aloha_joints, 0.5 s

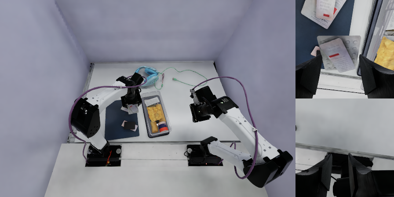R joints 22 57 54 -69 3 10, 154 -244 152, 29 6 -96, 21 -98 0, 29. L joints -33 97 77 -61 -11 -46, 271 140 107, 22 8 -97, 25 -97 -2, 67. Camera -114 37 846, 51 0 -86, 0 -100 0
[-0.570, 1.698, 1.338, -1.058, -0.185, -0.799, 0.69, 0.392, 1.003, 0.937, -1.206, 0.058, 0.172, 0.30]

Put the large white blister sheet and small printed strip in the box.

[-0.665, 2.038, 1.818, -1.228, -0.207, -0.872, 0.56, 0.392, 1.003, 0.937, -1.206, 0.058, 0.172, 0.29]
